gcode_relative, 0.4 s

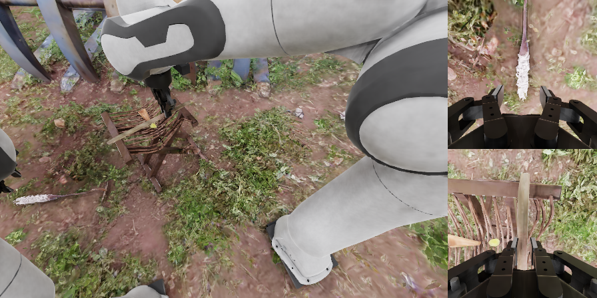R 478 0 370, -1 8 -100, -96 -28 -1, 15. L 552 603 180, 5 20 -98, -96 28 0, 50. Camera -1 -1 802, 51 -22 -83, -40 -92 0

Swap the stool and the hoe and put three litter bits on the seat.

T1 G91 G1 X2.2 Y9.2 Z-17.9 A0.2 B0.1 C-0.2 S0.1
T2 G91 G1 X0.0 Y0.0 Z0.0 A0.0 B0.0 C0.0 S49.9
